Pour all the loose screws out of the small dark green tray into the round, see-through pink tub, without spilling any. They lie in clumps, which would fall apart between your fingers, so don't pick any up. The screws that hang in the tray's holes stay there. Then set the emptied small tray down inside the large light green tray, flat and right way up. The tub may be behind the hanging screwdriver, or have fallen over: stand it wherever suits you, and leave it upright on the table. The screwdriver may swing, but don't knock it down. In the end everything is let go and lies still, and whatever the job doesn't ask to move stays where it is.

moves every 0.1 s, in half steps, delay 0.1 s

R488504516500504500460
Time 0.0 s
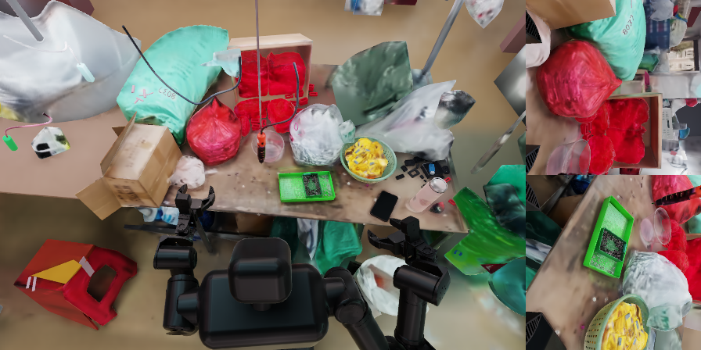C562 R599775347463560571590504543094e596776240 L431771392509525596600500491095e426803272

R478508533500506502460
R451514563500508504460
R436520585501514506471
R418518599501512506487
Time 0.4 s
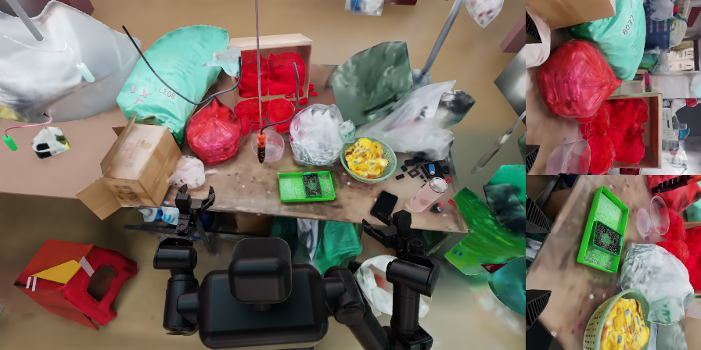C562 R595778356469560574593506535056e598780248 L431771392509525596600500491095e426803272

R416518603501514506494e540498594
R423524612499522506500e531498603
R407530629497524508500e512514628
R391530643497526508500e505514634
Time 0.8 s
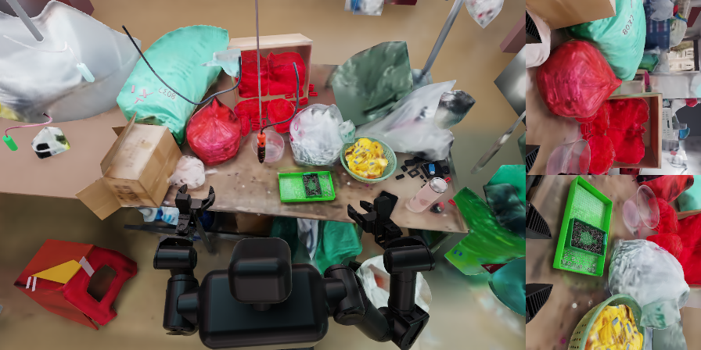C562 R584782371472558577596508528047e600783263 L431771392509525596600500491095e426803272

R382534652497528510500e501508637
R376540655495530511500e493506638
R377548648491530511500e473510638
R384552633491524509500e448516633
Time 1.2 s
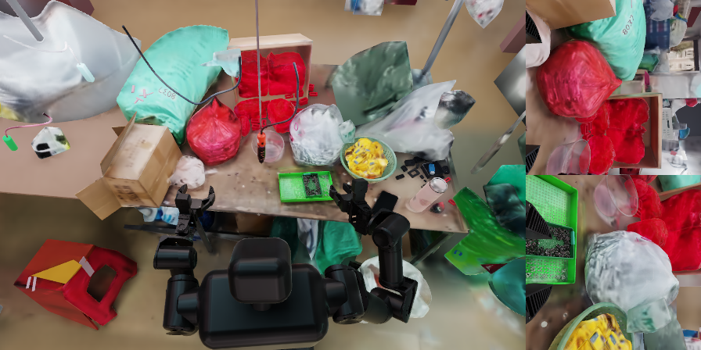C562 R569786395483555582599512512047e599785281 L431771392509525596600500491095e426803272

R395542612495514507500
R412528602499516506500
R416524601499516508500
R416526601497516508500
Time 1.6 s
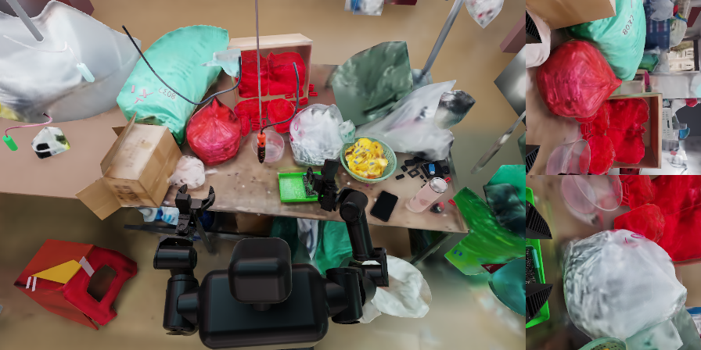C562 R550794419493557582598517497047e585789303 L431771392509525596600500491095e426803272

R422526602499516506500
R418526601499516506500
R420526599499516506500
R421524595499516506500
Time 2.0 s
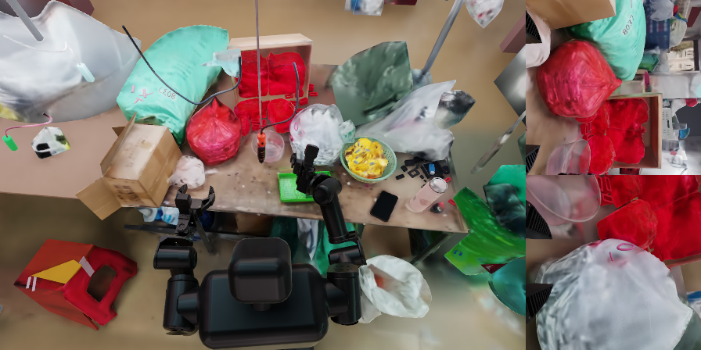C562 R535799440501557582596522484047e568787319 L431771392509525596600500491095e426803272

R429524592497516504500
R446520567499510504500e459452556
R463512545498506502500e485460540
R493510521
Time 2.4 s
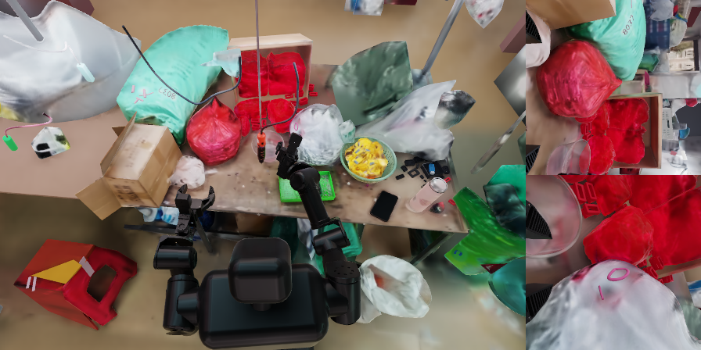C562 R523803456506558581593526475047e555780331 L431771392509525596600500491095e426803272

R495502505
R498500500
hold
R491522509
R484542516
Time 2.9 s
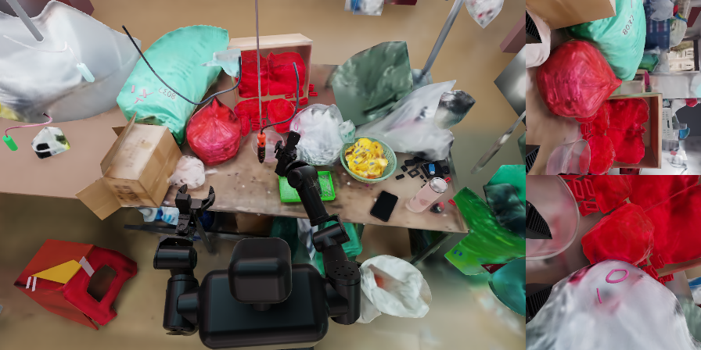C562 R522804458507558581593525474047e554777333 L431771392509525596600500491095e426803272

R482558518
R486560520
R492548515e496482515
R495536509e502482514
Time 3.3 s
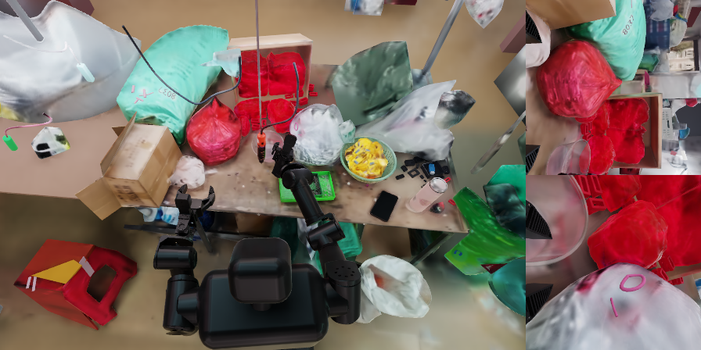C562 R519814462507558581593526474047e550775335 L431771392509525596600500491095e426803272

R503514508
R500506502
hold
hold
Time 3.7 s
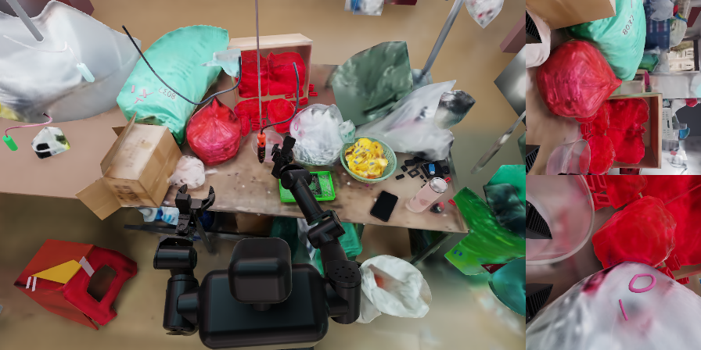C562 R519817463508559581593525473047e550773336 L431771392509525596600500491095e426803272

hold
R498498500500500500460
R498498500500500500460
R498498500500500500463
R500498500500500500482
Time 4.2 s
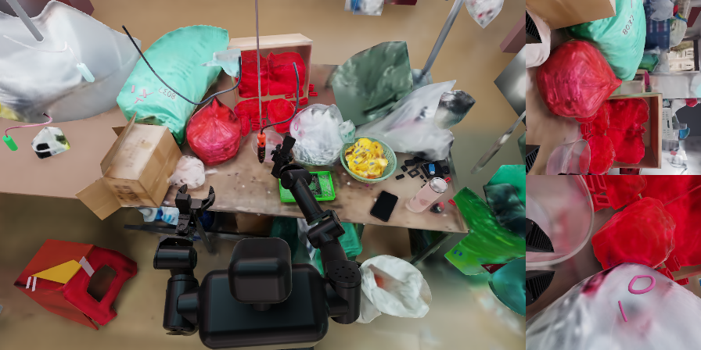C562 R518817463507558581593525474012e550773337 L431771392509525596600500491095e426803272

R500498500500500500495e515492506
Re519490508
R512468500
R514440500
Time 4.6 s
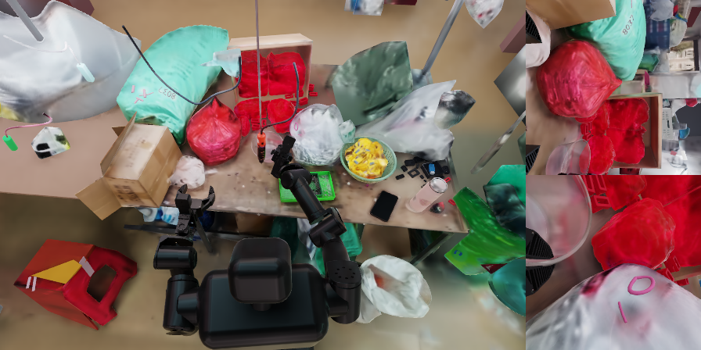C562 R518816463508559581593524474003e553772337 L431771392509525596600500491095e426803272

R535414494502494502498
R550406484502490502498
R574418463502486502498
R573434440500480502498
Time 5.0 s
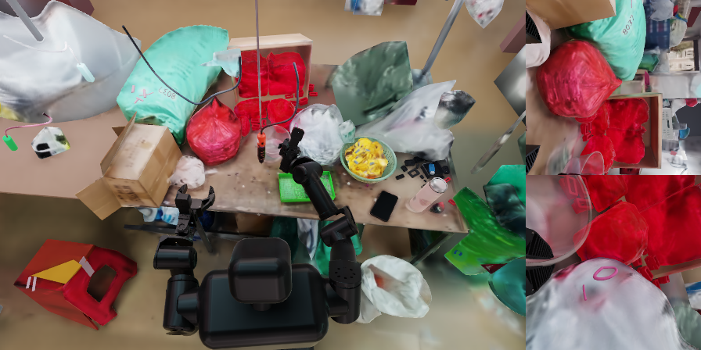C562 R527800460504558581595524478003e565772336 L431771392509525596600500491095e426803272

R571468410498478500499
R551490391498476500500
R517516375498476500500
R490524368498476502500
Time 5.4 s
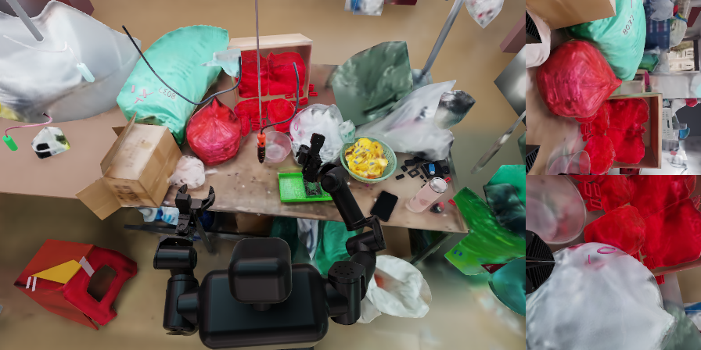C562 R541792443492557582597524492000e586774324 L431771392509525596600500491095e426803272

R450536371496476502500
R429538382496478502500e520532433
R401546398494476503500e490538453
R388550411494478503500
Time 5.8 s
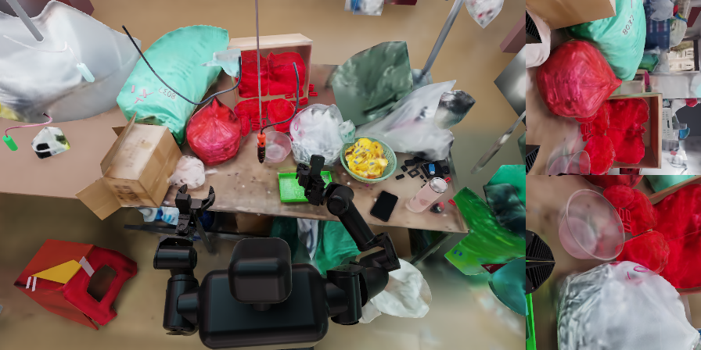C562 R534797421481556580597524506000e594780309 L431771392509525596600500491095e426803272

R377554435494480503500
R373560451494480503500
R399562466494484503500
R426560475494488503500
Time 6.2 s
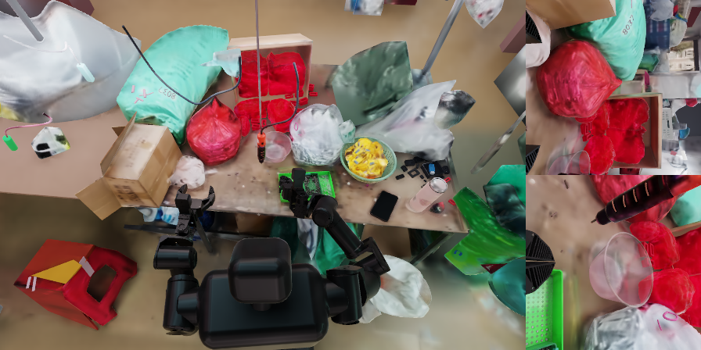C562 R514806412472556578596523517000e588787306 L431771392509525596600500491095e426803272

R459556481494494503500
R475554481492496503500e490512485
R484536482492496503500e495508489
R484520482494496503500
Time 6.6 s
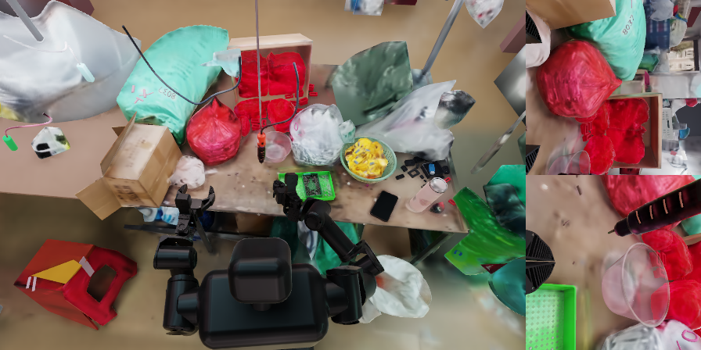C562 R508814411471557577595523519000e584789305 L431771392509525596600500491095e426803272

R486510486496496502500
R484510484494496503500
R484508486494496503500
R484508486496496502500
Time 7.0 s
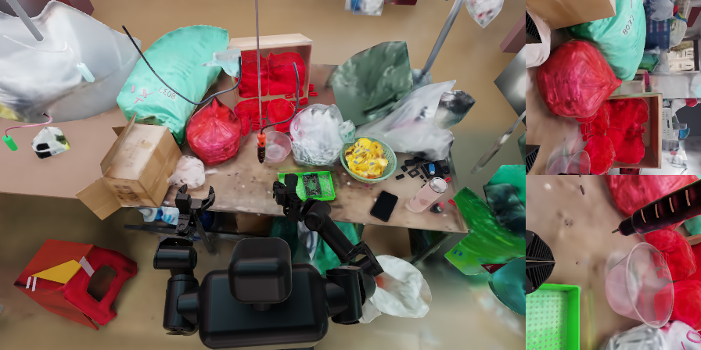C562 R508815410470558576595524520000e583790304 L431771392509525596600500491095e426803272

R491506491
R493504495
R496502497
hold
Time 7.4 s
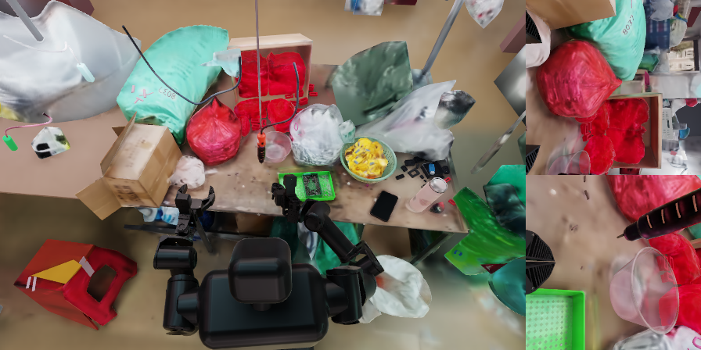C562 R507816409469558575595524521000e584789304 L431771392509525596600500491095e426803272

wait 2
R520498496504502498540
R539498491505504495540
R564498484509506493540
R580494482513506490540
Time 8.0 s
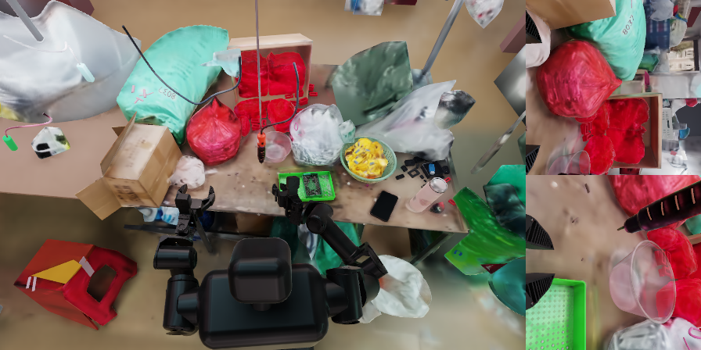C562 R512815408471556577596522520031e588788301 L431771392509525596600500491095e426803272

R592496478515506488540
R594494476515506488540e550482435
R594496474515508488534e546480432
R596496476515508488521
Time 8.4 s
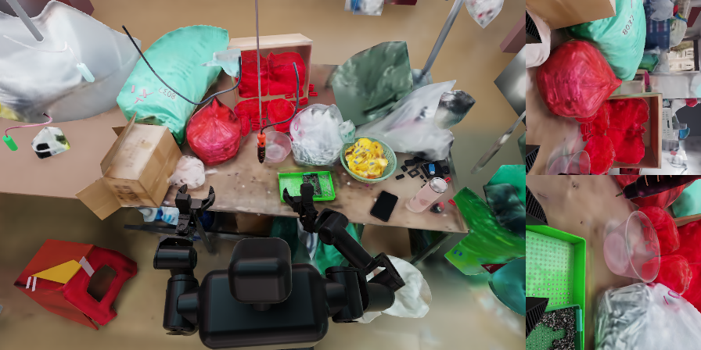C562 R530814404479549584598512517078e599784290 L431771392509525596600500491095e426803272

R592498476513508488511
R588498477513508488500
R566500482509504491500
R551502486505504493500e516484464
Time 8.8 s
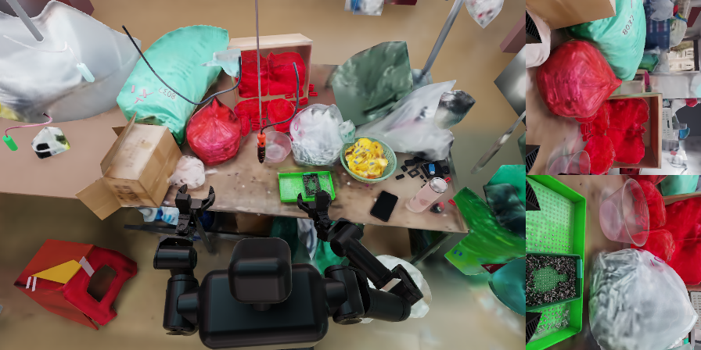C562 R548812400488542590599503512095e608777279 L431771392509525596600500491095e426803272

R527498493e501498476
R507500495
hold
hold
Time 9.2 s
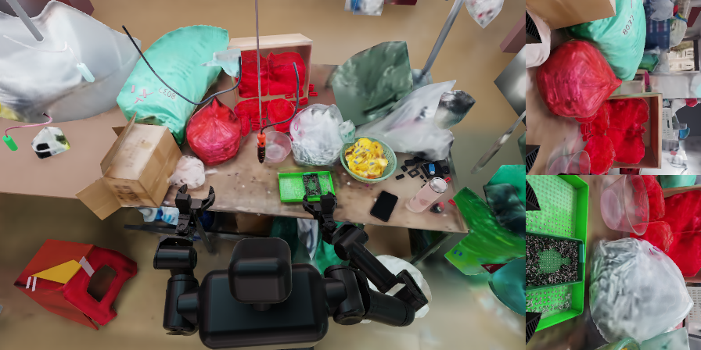C562 R553812399490541591599500511095e609776275 L431771392509525596600500491095e426803272

hold
R498518518
R497532537
R496544551
R495546555500498500500
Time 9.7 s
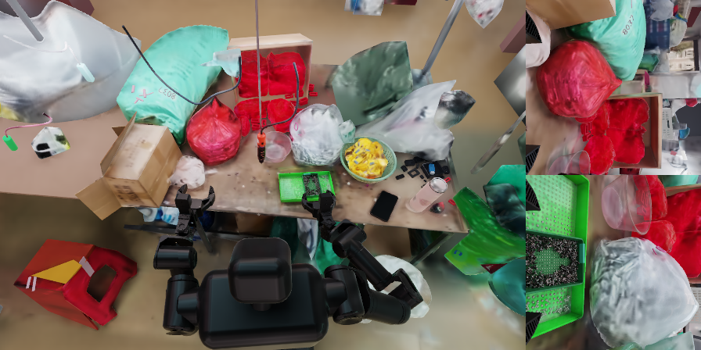C562 R553816404490540591599500511095e606779278 L431771392509525596600500491095e426803272

R495544553
R496540551
R497528539
R499520526
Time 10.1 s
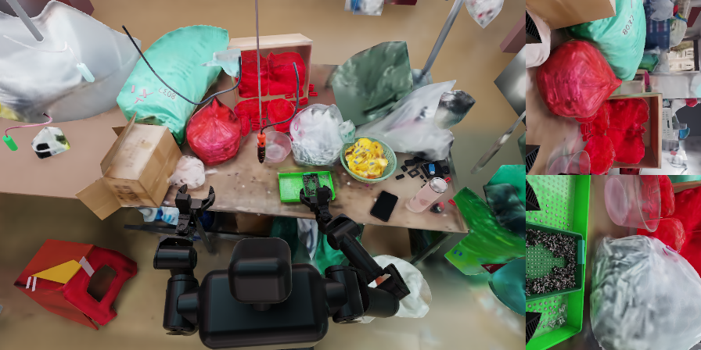C562 R552825414489541591599500512095e600784284 L431771392509525596600500491095e426803272

R500508512e485512506
R499502504e490508499
hold
hold
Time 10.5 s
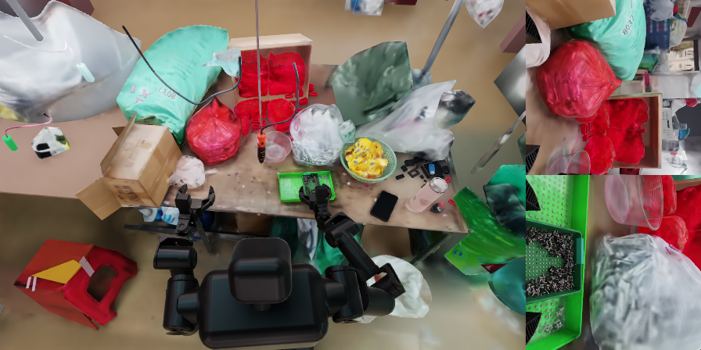C562 R551826416489540591599500512095e598786286 L431771392509525596600500491095e426803272

hold
R500500500500500500460
R500500500500500500460
R500500500500500500460
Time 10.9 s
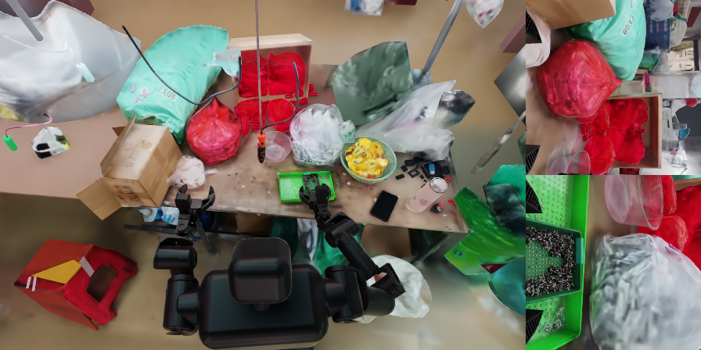C562 R551826416489540591599500512085e598786286 L431771392509525596600500491095e426803272

R500498500500500500460
R500474500500500500460
R500450500500500500460
R490422513500496500490
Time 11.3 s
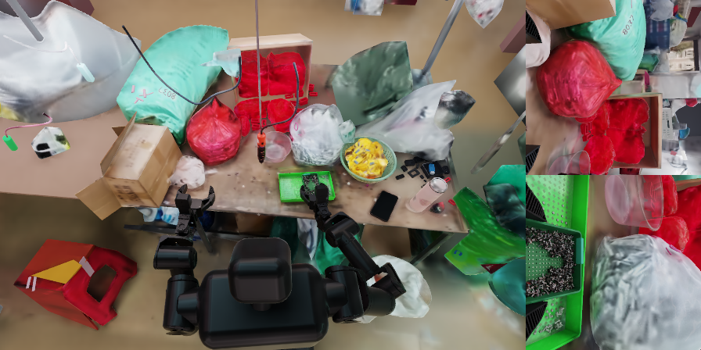C562 R551825415489542590599500512079e598786287 L431771392509525596600500491095e426803272

R479412523500492500490
R455404544498486502490
R436410554494480503490e476492582
R418426569495474505490e460494598
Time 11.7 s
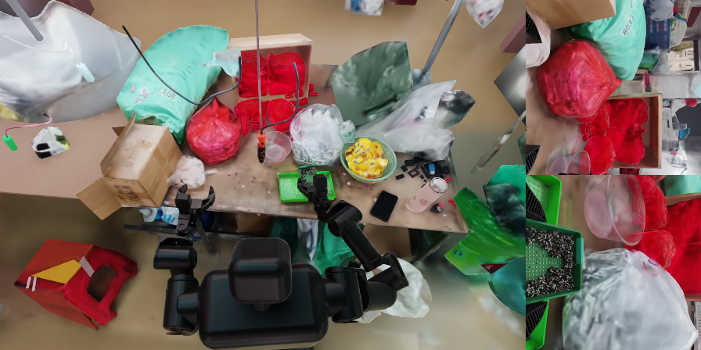C562 R544810420482546587598502520079e599782295 L431771392509525596600500491095e426803272

R413448575493472507490
R409472576491472505490
R407482576490472503490
R412488571490474503490
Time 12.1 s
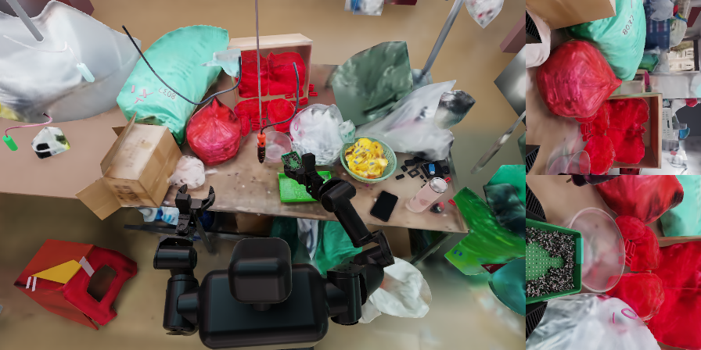C562 R526803434462550578591508540079e590779315 L431771392509525596600500491095e426803272

R420488568490476503490
R440490554492482503490
R459492539496488500490e455474546
R483494522e474490521
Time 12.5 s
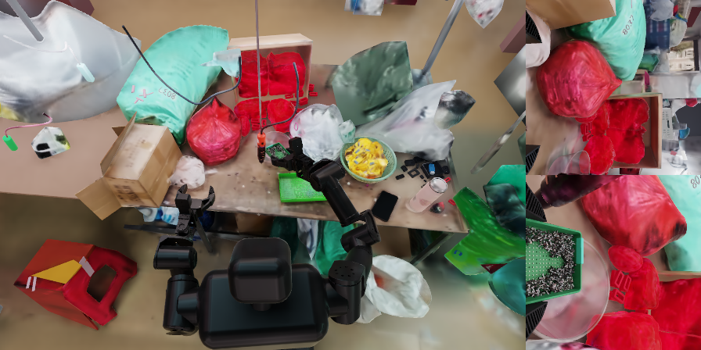C562 R511802445449554567584513553079e580772331 L431771392509525596600500491095e426803272

R493494507
R502494504
R502494504
R502494504
R502494504
R500494504
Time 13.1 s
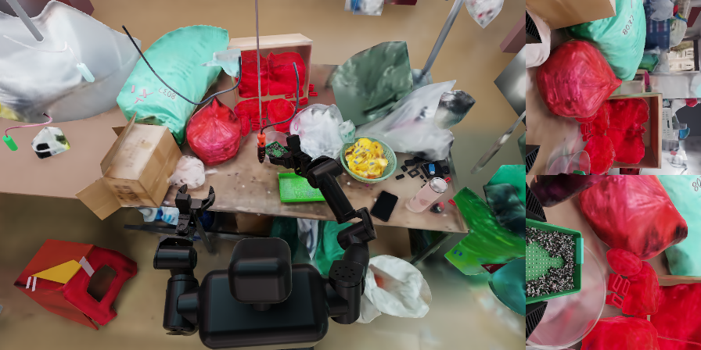C562 R509802446448555566583513554079e577771333 L431771392509525596600500491095e426803272

R500496502
hold
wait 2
R499500506488508503490
R496502513479516507490
